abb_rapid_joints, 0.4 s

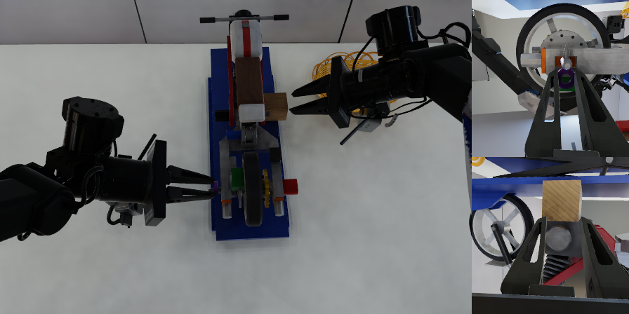R joints 14 133 -104 30 51 127, 439 -84 93, 11 82 -56, -99 14 0, 31. L joints -26 100 -47 -12 -50 -141, 267 59 126, 9 -91 -40, 100 7 7, 17. Camera 37 12 684, 45 1 -89, 2 -100 0
T_ROB_R: MoveAbsJ [14.4,133.2,-103.6,30.1,51.5,127.2], vmax, fine, tool0;
T_ROB_R: g_MoveTo 30.8;
T_ROB_L: MoveAbsJ [-25.9,100.5,-47.2,-11.7,-50.3,-141.3], vmax, fine, tool0;
T_ROB_L: g_MoveTo 16.8;

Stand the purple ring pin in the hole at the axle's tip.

T_ROB_R: g_MoveTo 30.2;
T_ROB_L: MoveAbsJ [-25.7,100.5,-46.9,-11.8,-50.5,-141.1], vmax, fine, tool0;
T_ROB_L: g_MoveTo 31.7;
